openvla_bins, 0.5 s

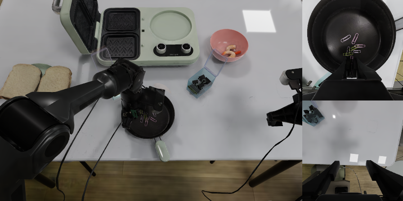R 346 44 587, 6 26 96, 99 -11 -3, 70. L -53 38 733, 0 46 89, -19 87 -45, 3. Camera 680, 0 -47 -88

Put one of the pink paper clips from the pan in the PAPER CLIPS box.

128 128 128 128 128 128 213 126 106 91 140 118 117 4
